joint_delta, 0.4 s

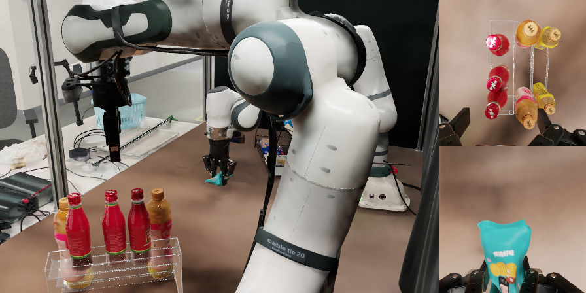R joints 16 20 6 -126 -6 145 125, 510 -313 72, 0 -1 -100, -99 16 0, 41. L joints -6 -12 -15 -112 -2 100 -57, 461 343 414, 0 0 -100, 60 -80 0, 87. Camera -147 1107 777, 39 -85 -34, -91 -42 0

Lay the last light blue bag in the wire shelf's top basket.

R496499507499511498490501
